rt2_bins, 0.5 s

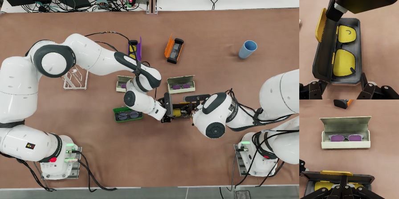R 210 -178 89, 56 6 -83, 11 -99 0, 0. L 190 -90 18, 2 -62 -78, -100 -4 0, 64. Camera -97 36 1024, 35 0 -94, -1 -100 -1

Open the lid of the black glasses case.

0 114 127 134 128 128 128 255 128 150 140 128 128 128 0
